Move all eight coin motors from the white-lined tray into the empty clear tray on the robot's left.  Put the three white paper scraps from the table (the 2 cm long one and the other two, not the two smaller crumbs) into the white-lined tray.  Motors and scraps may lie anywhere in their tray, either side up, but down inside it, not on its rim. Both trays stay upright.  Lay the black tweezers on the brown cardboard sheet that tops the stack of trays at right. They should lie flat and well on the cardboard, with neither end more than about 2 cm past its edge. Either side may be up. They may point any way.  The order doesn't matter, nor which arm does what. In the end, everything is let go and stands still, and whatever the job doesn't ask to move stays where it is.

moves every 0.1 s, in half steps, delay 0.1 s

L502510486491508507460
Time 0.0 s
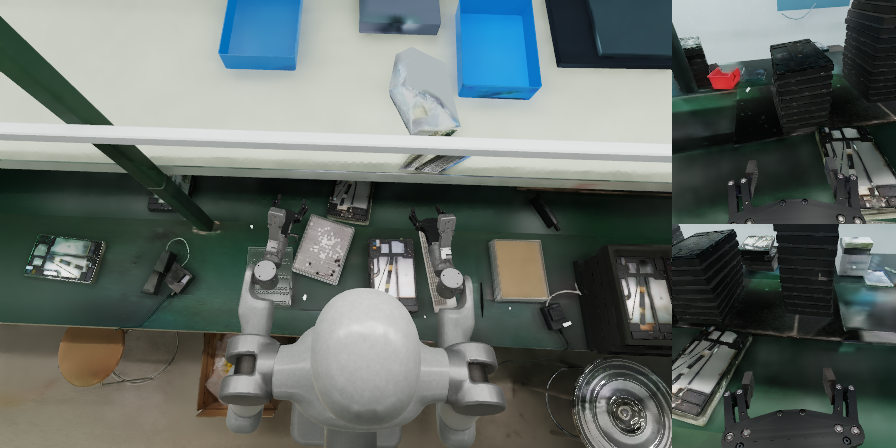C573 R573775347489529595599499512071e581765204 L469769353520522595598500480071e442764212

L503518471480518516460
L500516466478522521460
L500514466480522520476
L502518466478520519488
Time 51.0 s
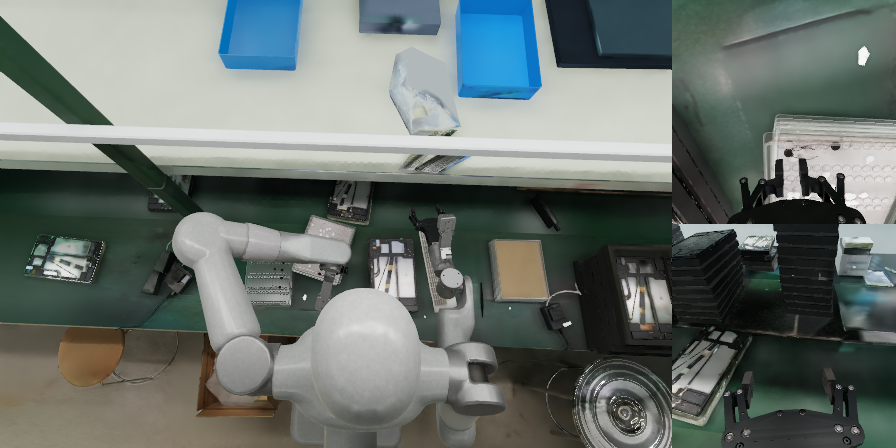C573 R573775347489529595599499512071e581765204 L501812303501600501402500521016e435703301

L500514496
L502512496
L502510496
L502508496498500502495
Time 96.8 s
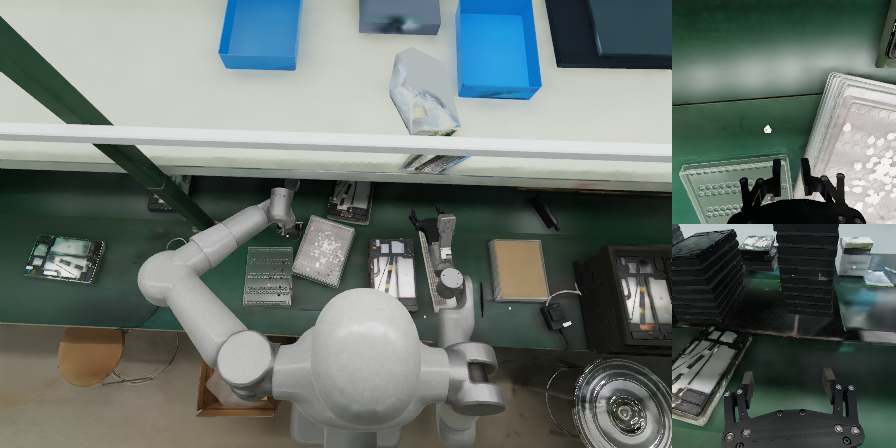C573 R573775347489529595599499512071e581765204 L461808338500600500600500498020e411714284

L483522506500490500500
L488530503500492500500
L488532501498492500500
L492526501498494500500
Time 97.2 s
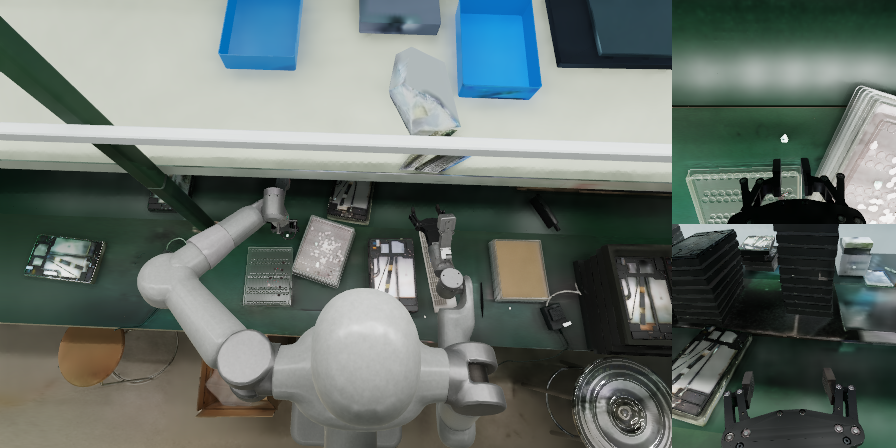C573 R573775347489529595599499512071e581765204 L459812338501600500600499503020e411716283

L490522501500494502500e503524494
L494520499e501526492
L498520498
L496518500
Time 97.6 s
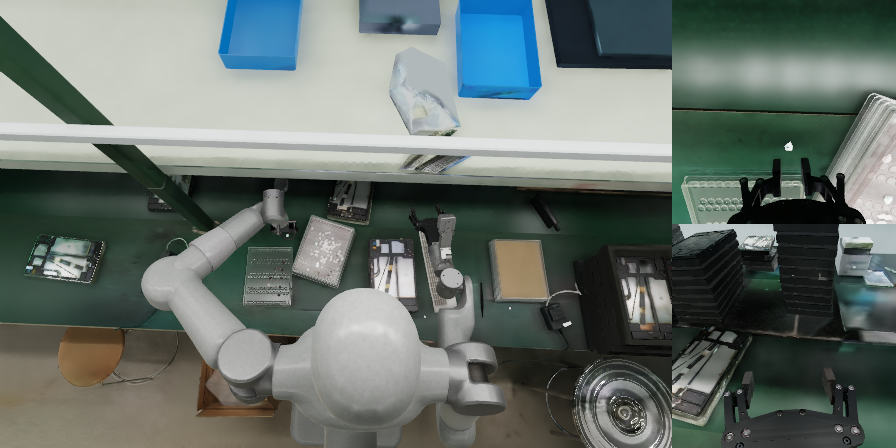C573 R573775347489529595599499512071e581765204 L458816339500600500600500505020e412719283

L498518500
L498514498
L498508496e501516494
L498506498e501514494
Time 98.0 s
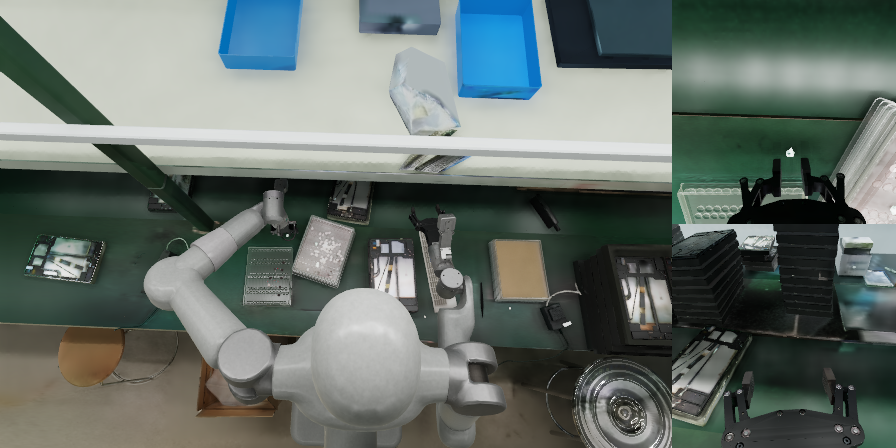C573 R573775347489529595599499512071e581765204 L458818339500600500600500505020e412720283

L500504498
hold
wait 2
L500508498
L502514496
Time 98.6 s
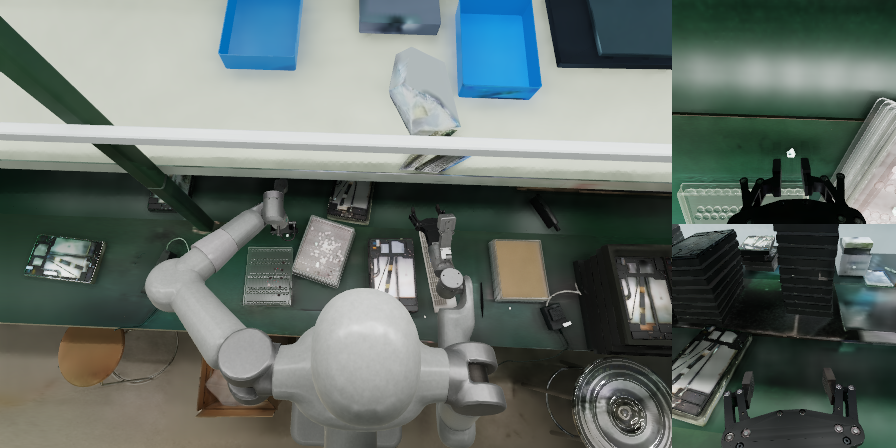C573 R573775347489529595599499512071e581765204 L458819339500600500600500505020e412722282

L502512496
L500512496
L500514498
L500512498e503520494
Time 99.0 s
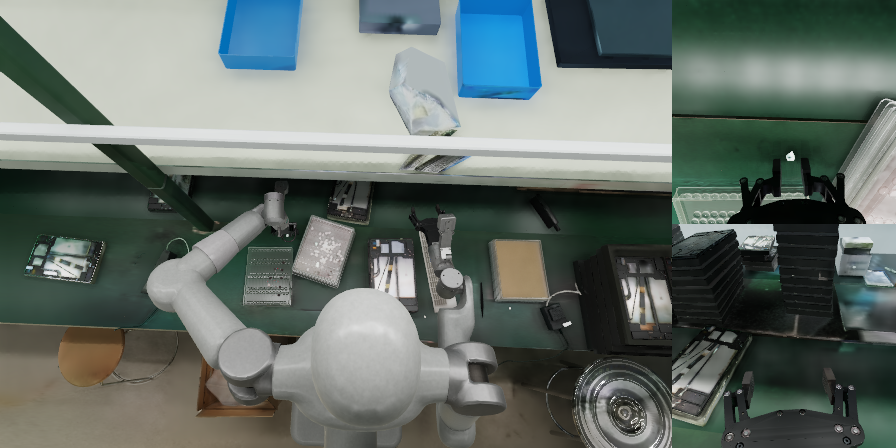C573 R573775347489529595599499512071e581765204 L458821338500600500600500505020e413723282

L500512500e503522492
L502512498
L502512498
L500510500
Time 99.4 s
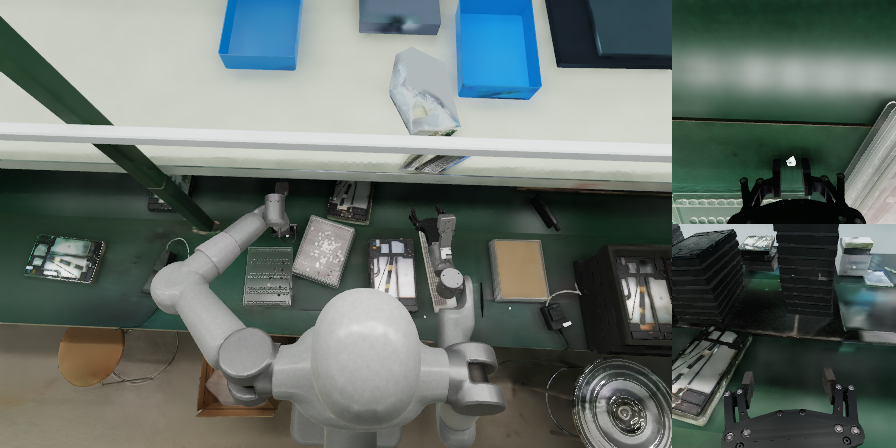C573 R573775347489529595599499512071e581765204 L458823338500600500600500505020e414726281

L500508500
L500508500
L500508500
L500508498e503518492
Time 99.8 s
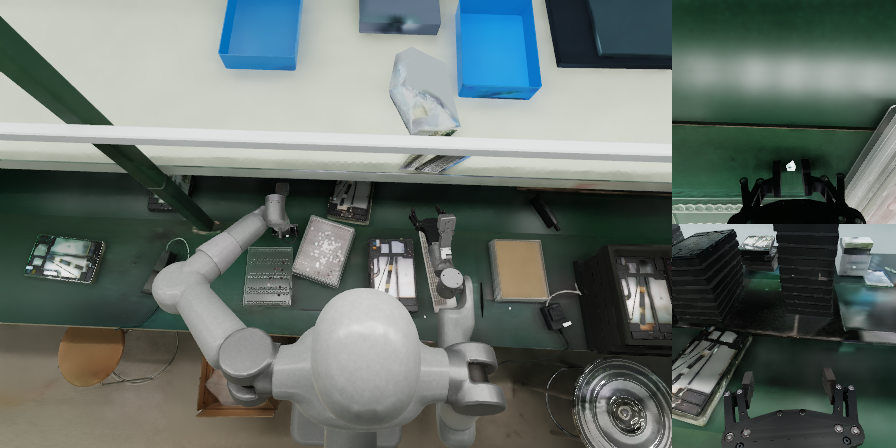C573 R573775347489529595599499512071e581765204 L458824339500600500600500505020e414727281

L500500500
L500500500
hold
hold
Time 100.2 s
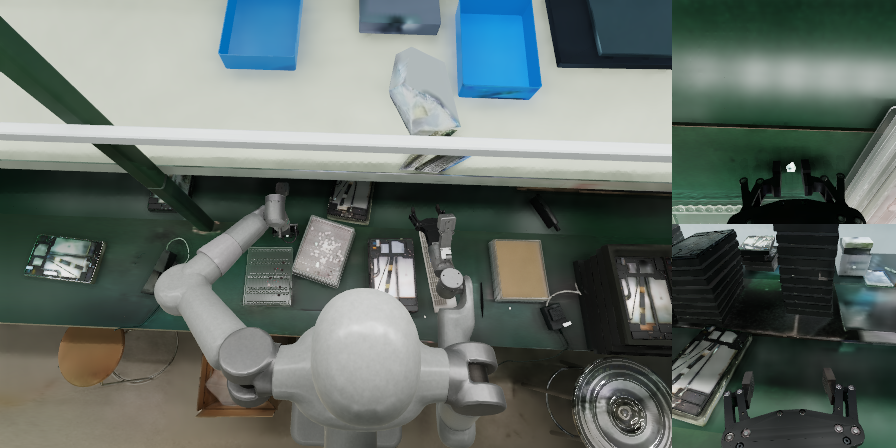C573 R573775347489529595599499512071e581765204 L458824339500600500600500505020e414728280

L500502500500500500494
L500504500500500500494
L500504500500500500490
L500504500500500500491
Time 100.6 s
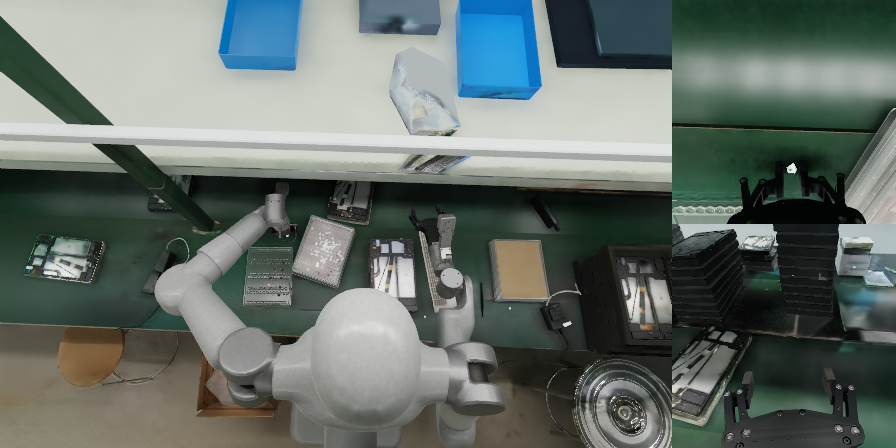C573 R573775347489529595599499512071e581765204 L458824339500600500600500505011e415728281

L500502498500500500493
L500502498
hold
hold
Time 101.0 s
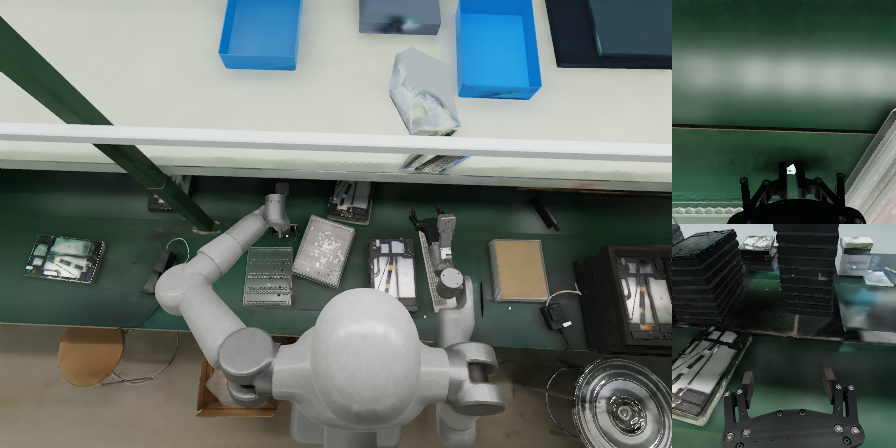C573 R573775347489529595599499512071e581765204 L458824339500600500600500505009e414728281

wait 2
L500490500500500500495
L500478500500500500504
L503450506500504500500
L505430511498506500500
L537424504508512499500
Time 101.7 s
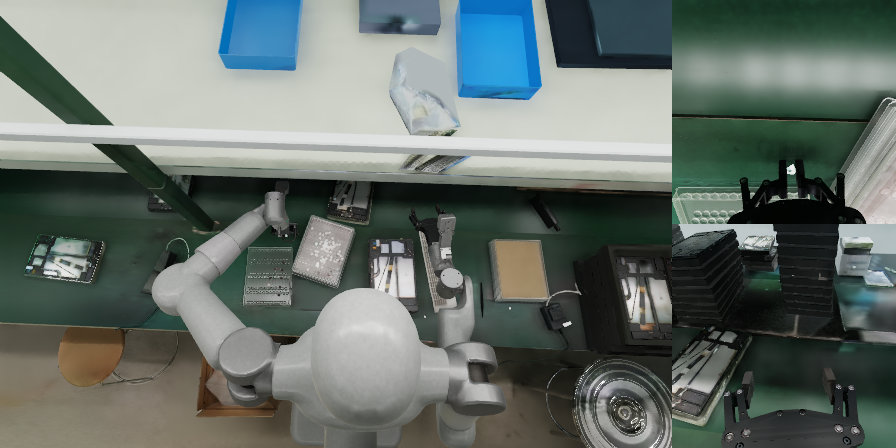C573 R573775347489529595599499512071e581765204 L459817339499600498600501503009e413726281

L568428492518518500500
L579454483512526499500
L575474487506532497500
L547490492502522500500
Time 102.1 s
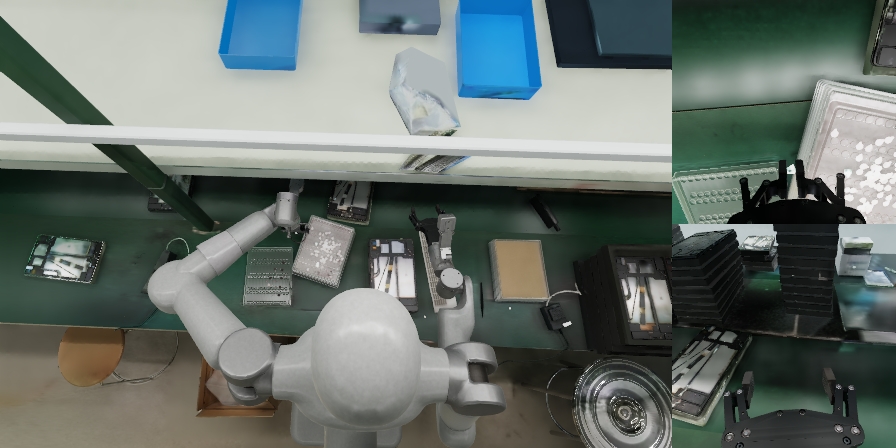C573 R573775347489529595599499512071e581765204 L473807336501600506599500485009e414722284

L542496497498524500500e524482529
L548498500494532503500e535476540
L551500504496534502500
L545506503496528500500
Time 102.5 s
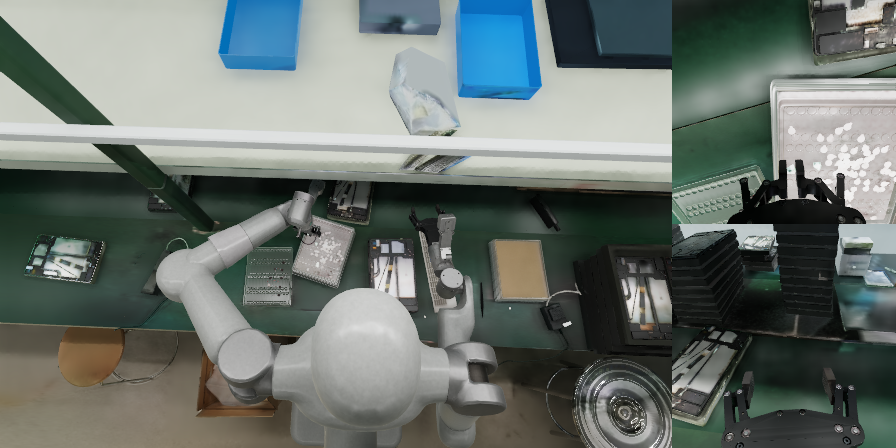C573 R573775347489529595599499512071e581765204 L482807336501600503594500466009e419721289

L528508501496518502500e529482527
L518512502498512502500e523478523
L509514507500508502500
L506514503498506502500
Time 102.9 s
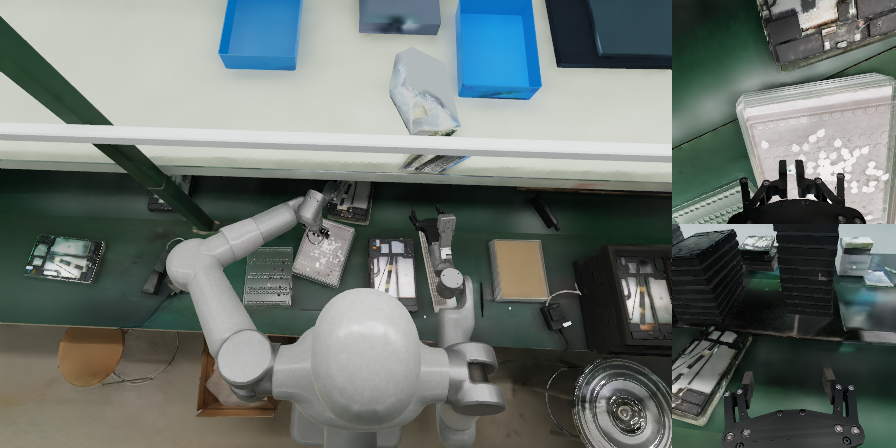C573 R573775347489529595599499512071e581765204 L487810336500600501590500456009e425720293

L508514499498506500500
L508514497
L504514498e507492507
L502514500e507488509
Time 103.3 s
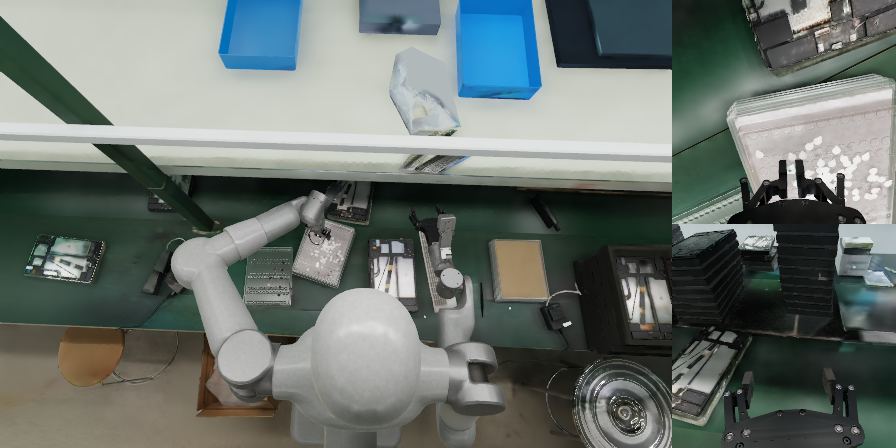C573 R573775347489529595599499512071e581765204 L489812335501600499589499454009e427720294

L496510504
L498504504500502502514
L500498502500500502511
L500498500500500500507
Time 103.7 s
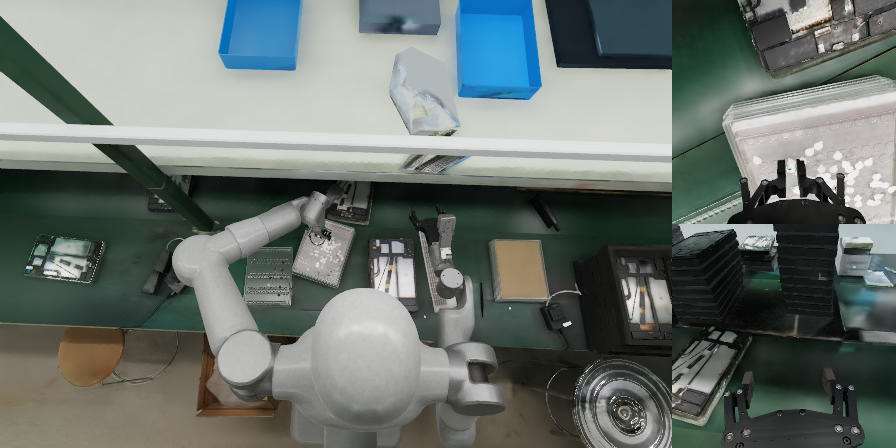C573 R573775347489529595599499512071e581765204 L488813336500600499589500454019e428719295

hold
hold
hold
hold
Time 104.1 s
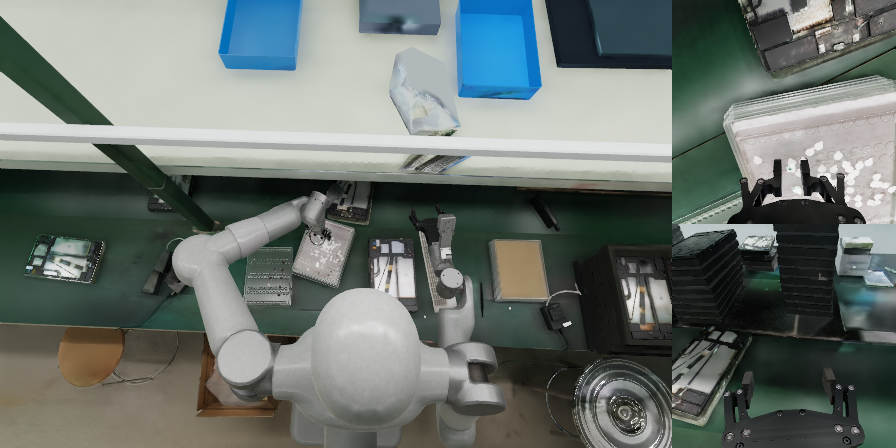C573 R573775347489529595599499512071e581765204 L488813336500600500589500454019e427718295

L500482498
L498466498
L489454479
L483450460
L480462454502500500540
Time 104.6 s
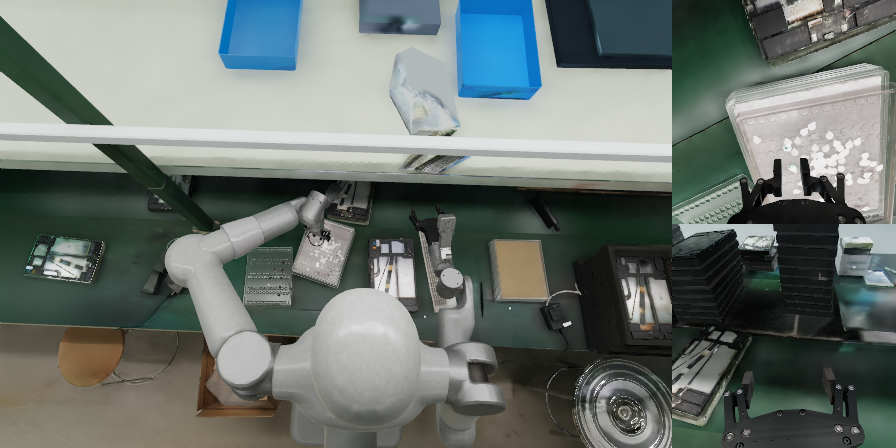C573 R573775347489529595599499512071e581765204 L486804330500600500589500454025e422713293

L481474460502500500540e468462488
L484482464500500500540e477464491
L487484475500500502521
L492492485500500502509
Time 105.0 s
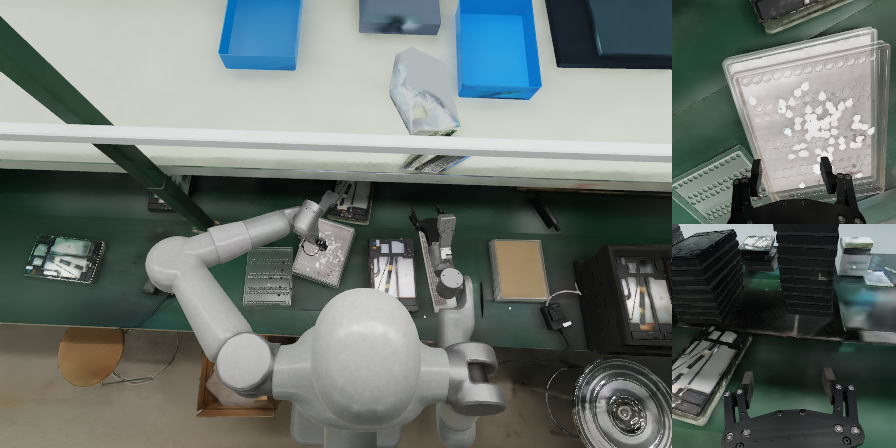C573 R573775347489529595599499512071e581765204 L484801323500600500589500454069e417709291

L494494487
L494494487
L494494487e492478497
L494494487e494476499
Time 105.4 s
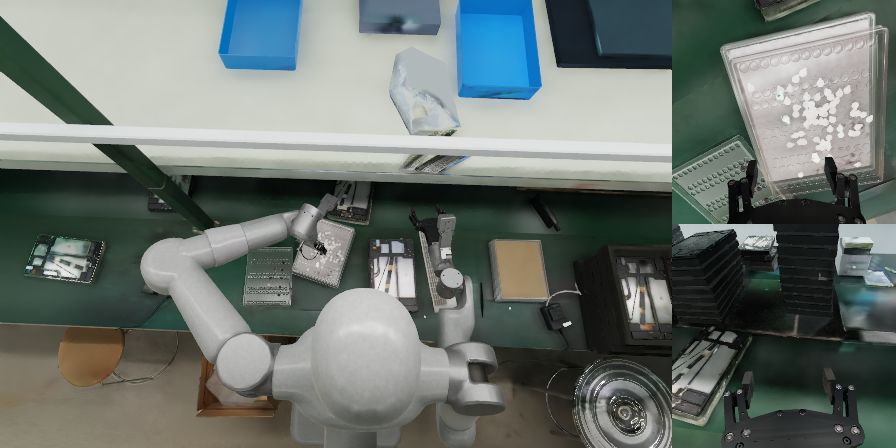C573 R573775347489529595599499512071e581765204 L483799320500600500589500454070e415706290

L493494489
L495494489
L495496491
L498498496
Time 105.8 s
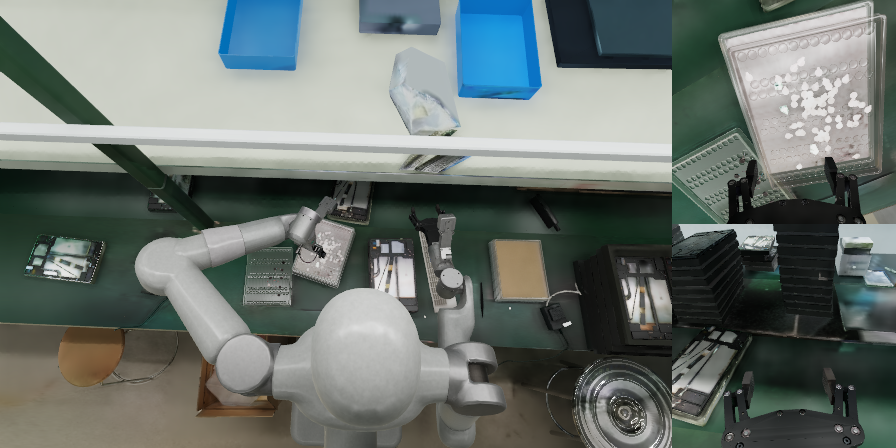C573 R573775347489529595599499512071e581765204 L482798318500600500589500454070e414704289

hold
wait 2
R524510483486500498500
R546520466471500497500
R560516461467502496500
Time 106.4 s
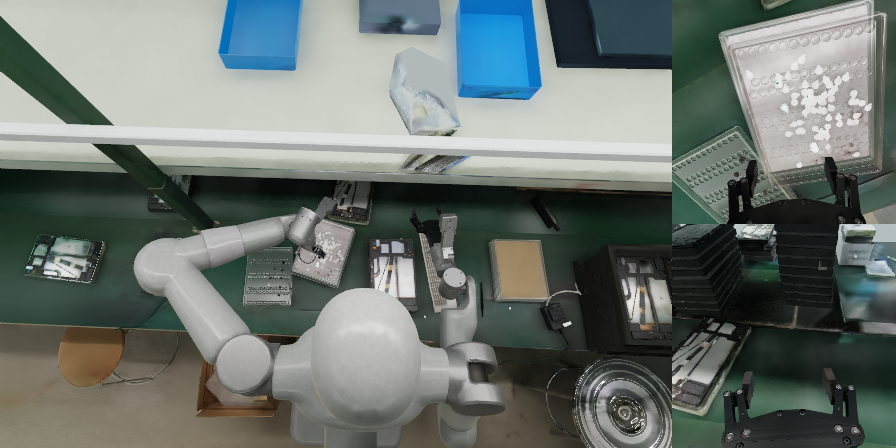C573 R578778343489539591599500512071e584764204 L482798318500600500589500454070e414704289

R560516461467502494500
R558514465469500494500
R560512465469500496500
R560512465469502494500
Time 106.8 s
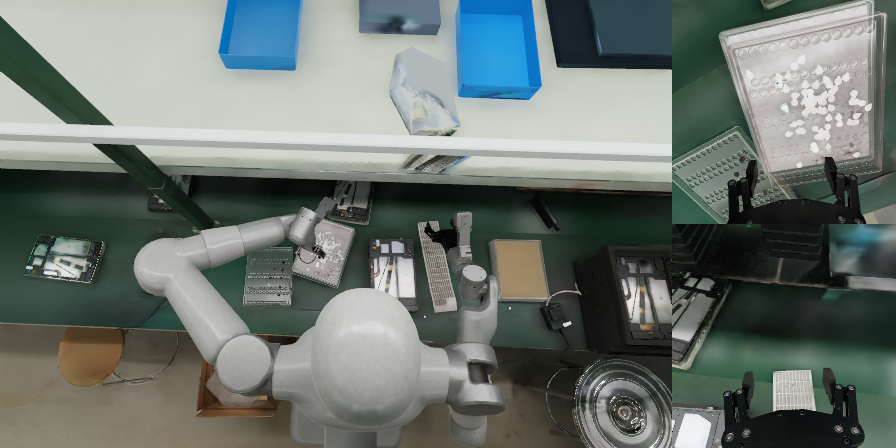C573 R589783335490561578599501512071e593762206 L482798318500600500589500454070e414704289

R560512465469502494500
R558514465467500496500
R561514469469500496500e654408510
R553516472475500491500e625416505
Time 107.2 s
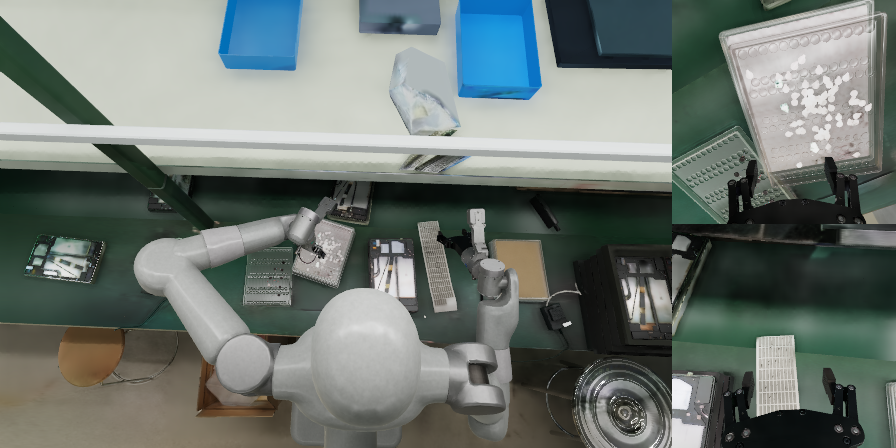C573 R599786328491577563599503511071e610754209 L482798318500600500589500454070e414704289

R551516470475500489500e602416510
R543516473479498490500
R536512480483500494500
R528510483485500496500e544450511
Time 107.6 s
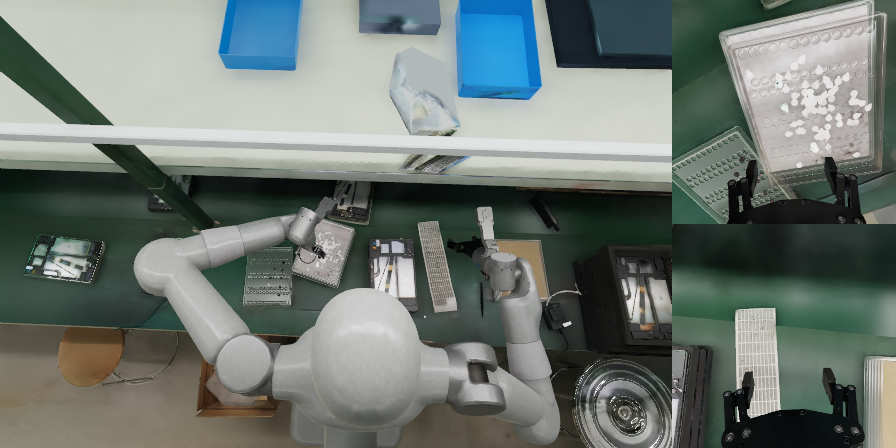C573 R606788323494586551599501510071e625742211 L482798318500600500589500454070e414704289

R521506489492500497500e535456508
R517506490490500497500
R515508488488500497500
R515504494490500497500e529462521
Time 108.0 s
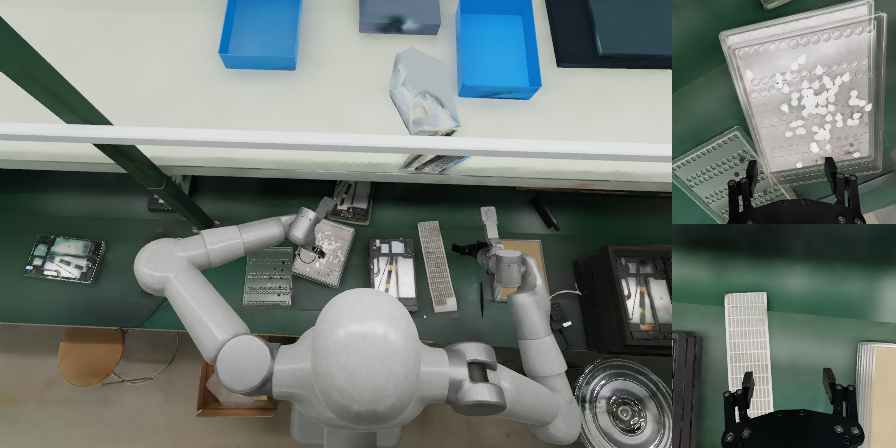C573 R609790321494589545599501510071e631735214 L482798318500600500589500454070e414704289

R515504494488500497500e531456523
R519504492487500495500
R515502494489500495500
R508502497e516472512
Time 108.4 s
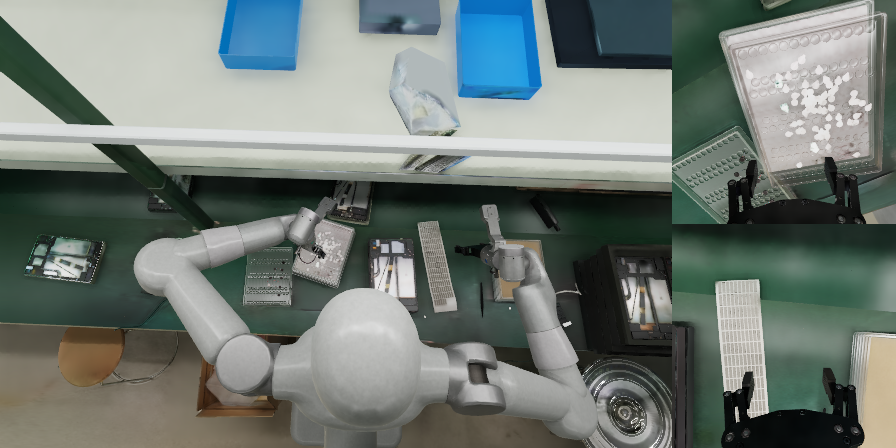C573 R611791319496592538600500510071e635730217 L482798318500600500589500454070e414704289

R506500501e511480505
R504502498
hold
hold
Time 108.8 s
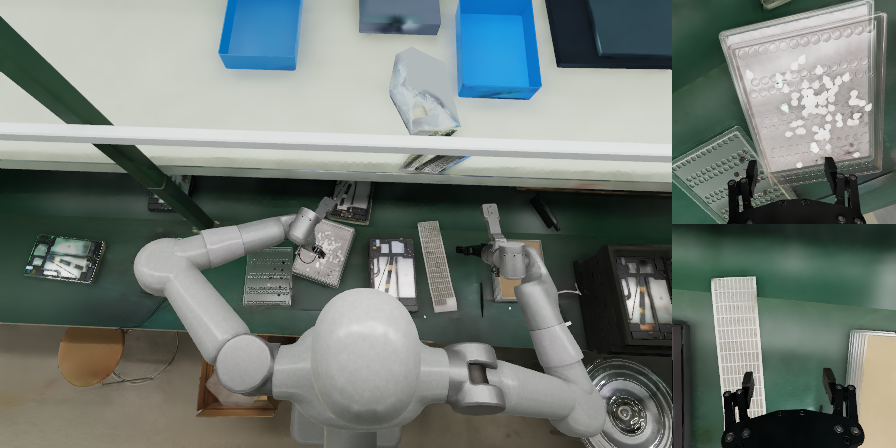C573 R612791319497593537599499510071e636727218 L482798318500600500589500454070e414704289

hold
hold
R505504473502504502460
R510508448504508502460
R509520424502508502460e486478415
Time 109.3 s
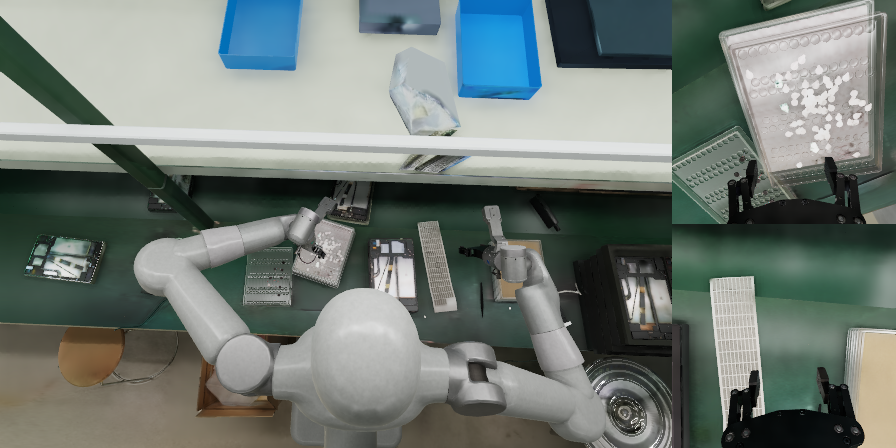C573 R613790315498592540600499508040e635726212 L482798318500600500589500454070e414704289

R508522418502508502477e484466413
R512524414498506500489
R510524416498506502500
R511520420500508502500
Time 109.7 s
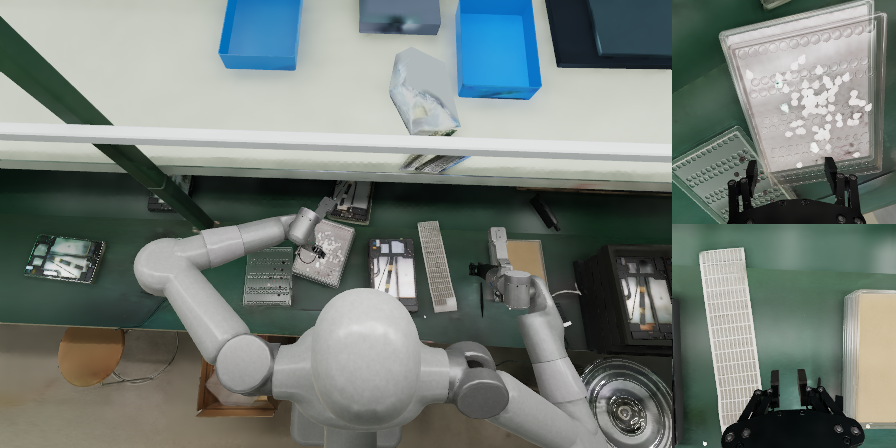C573 R616793301499590543600500504018e630721195 L482798318500600500589500454070e414704289

R513518420500508502500e469448425
R515520420502508500500e465442430
R516526417500506498500
R515526420498508502500
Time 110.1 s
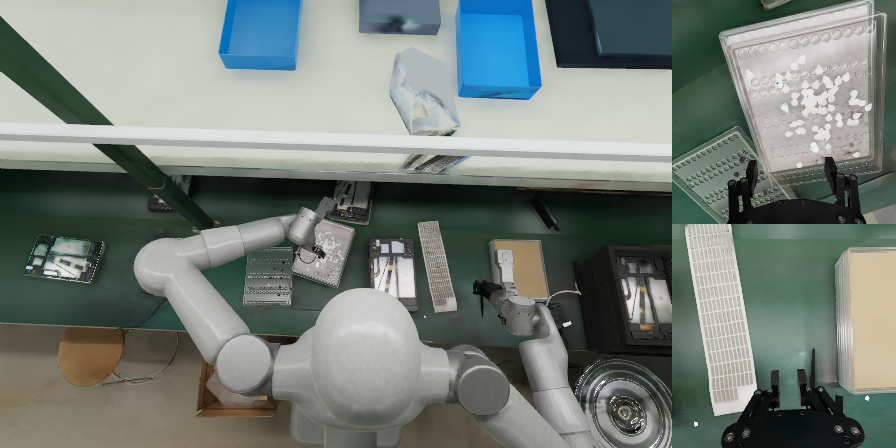C573 R618797287501589545600500499018e623715182 L482798318500600500589500454070e414704289

R525538439500508502500
R533550454502508500500e458514467
R532554460500508500500e461530474
R516530482502508502500
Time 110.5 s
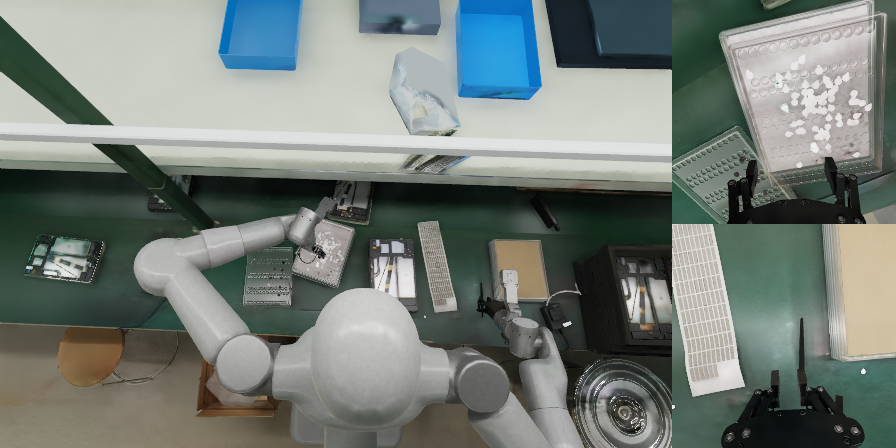C573 R624806276503589546600500494018e616713174 L482798318500600500589500454070e414704289

R513526494
R514532496
R514532496e490526501
R512524499e486528498
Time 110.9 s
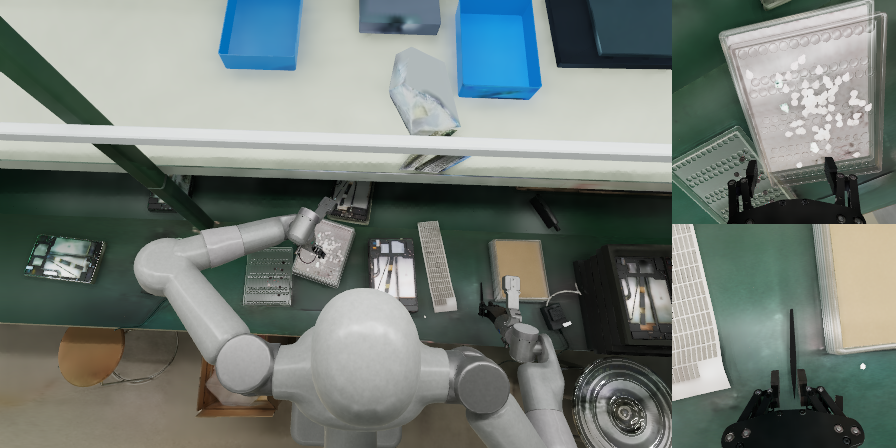C573 R627811275503589546600499494018e614715174 L482798318500600500589500454070e414704289

R510518501502504502500
R504510502
R500510500
R502512500
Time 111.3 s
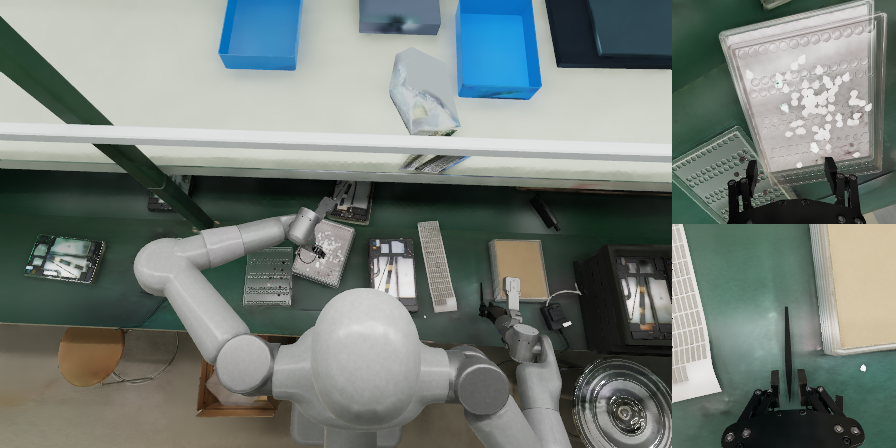C573 R628814276503588547600500493018e613719174 L482798318500600500589500454070e414704289

R504516500
R504514500
R502514500e494514501
R500508502e492512499
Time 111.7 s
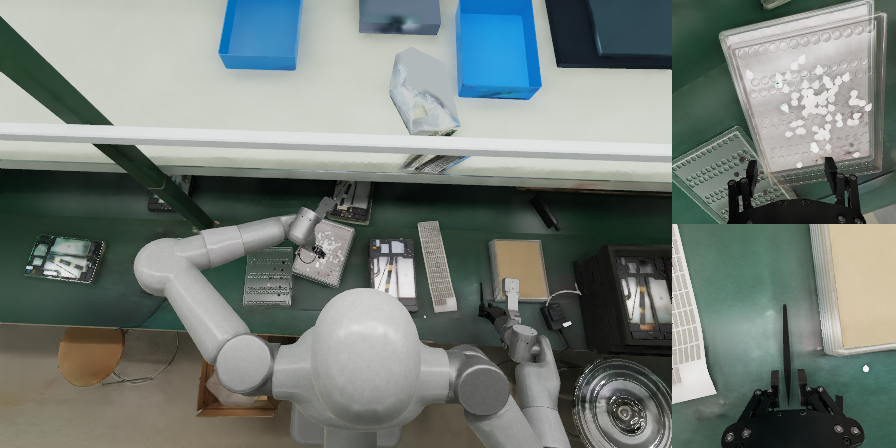C573 R629816275504588547600500493018e613720175 L482798318500600500589500454070e414704289

hold
hold
hold
hold
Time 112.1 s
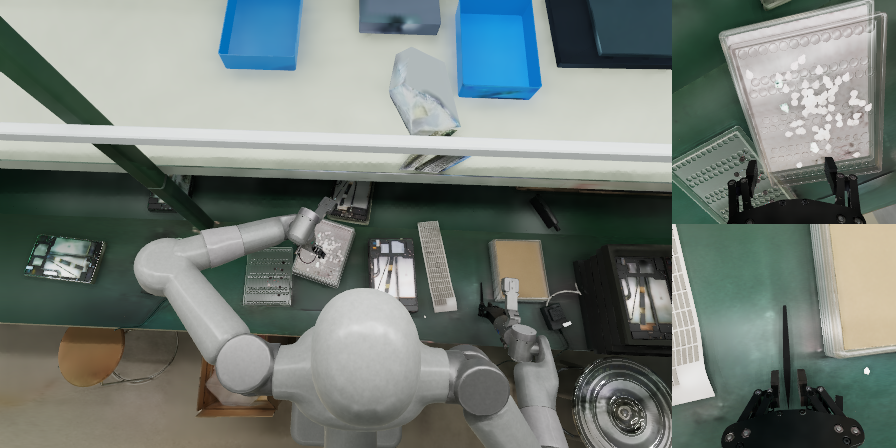C573 R628817276503588547600500493018e613722175 L482798318500600500589500454070e414704289

R500504504
R501508508
R500508514500502500500
R501504512
R501506508
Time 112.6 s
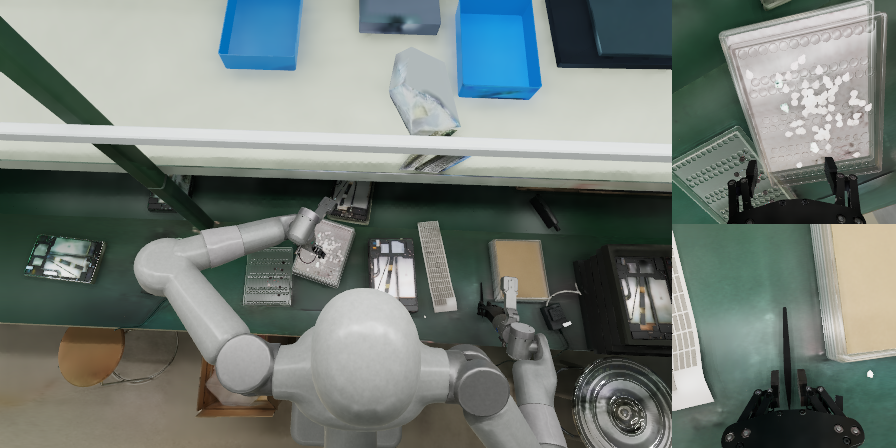C573 R628818277503588547600500492018e613723176 L482798318500600500589500454070e414704289

R500512502
R500510502
R502508502
R502508502
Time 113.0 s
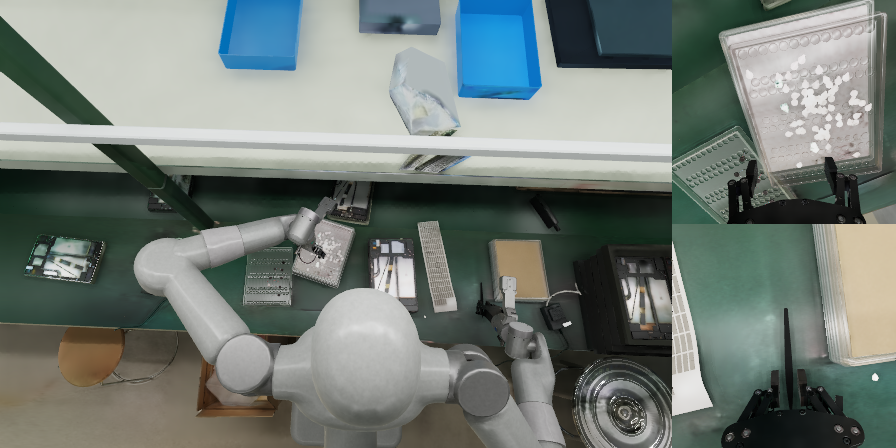C573 R628821277503588547600501492018e613724177 L482798318500600500589500454070e414704289

R500510502
R500508502
R502506502
R502506502
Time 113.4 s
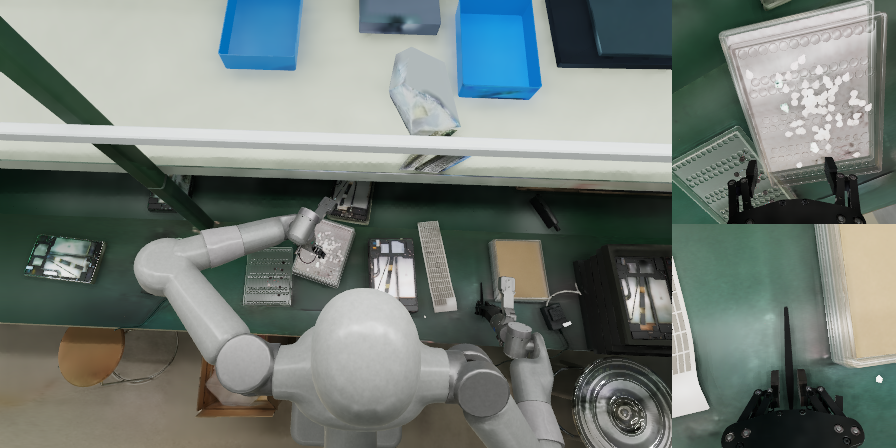C573 R628822277503588547600501492018e613725177 L482798318500600500589500454070e414704289

R502506502
R502504502
R502504502
R500500500
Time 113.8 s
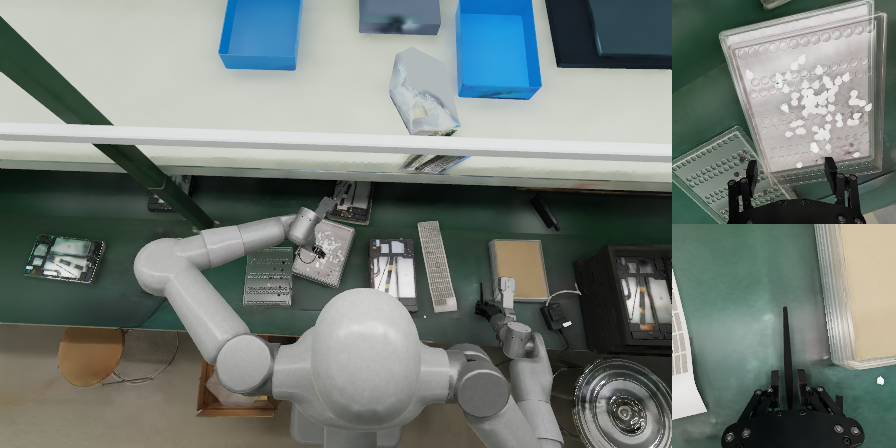C573 R628823278504588547600500492018e613725177 L482798318500600500589500454070e414704289

R500500500
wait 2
R500502500500500500494
R500502500500500500494
R500502500500500500491
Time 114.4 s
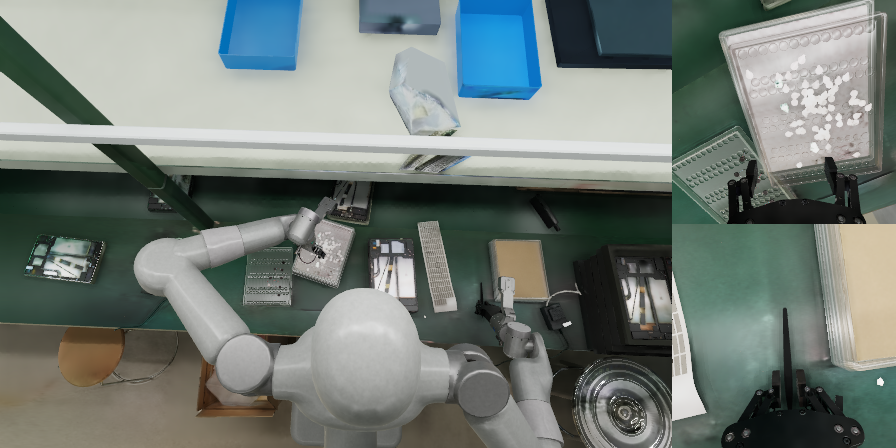C573 R628823278504588547600500492013e613725177 L482798318500600500589500454070e414704289

R500502500500500500492
R500502500500500500494
R500500500500500500495
R500500500500500500495
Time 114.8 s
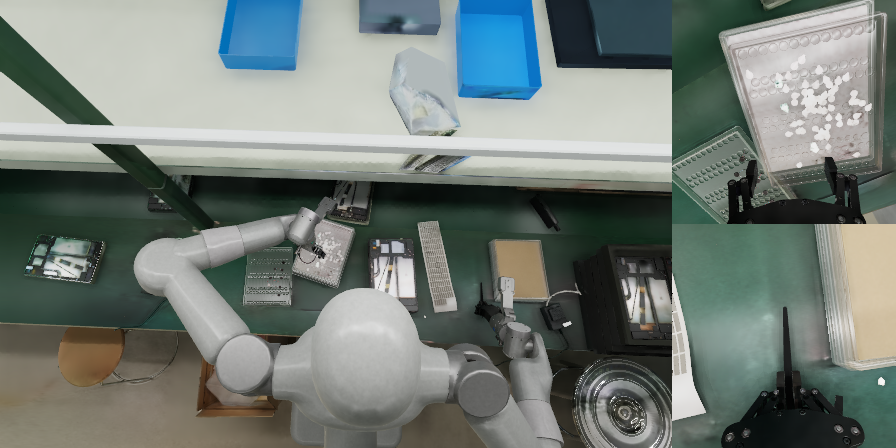C573 R628823277504588547600500492007e613725177 L482798318500600500589500454070e414704289

R500500500500500500495
R500500500500500500504
hold
R500490500
R500478500
R502450504
R504432504
R526424519
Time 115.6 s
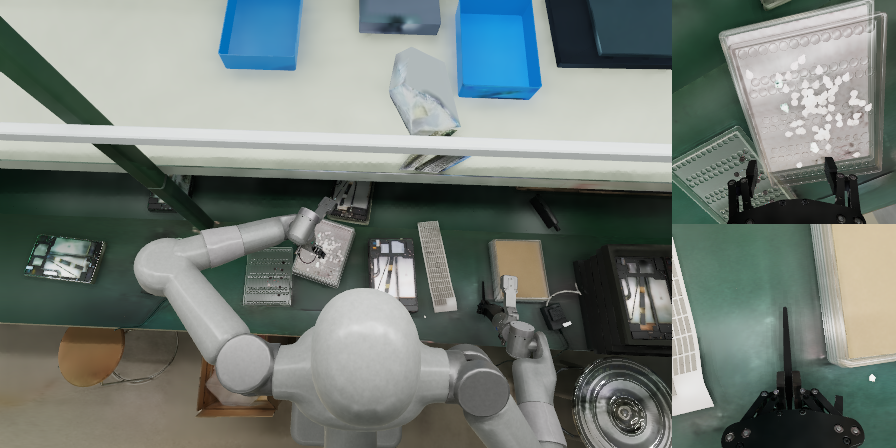C573 R629813278503588546600501491007e614723177 L482798318500600500589500454070e414704289

R546424531
R558450546
R558482548
R562496549
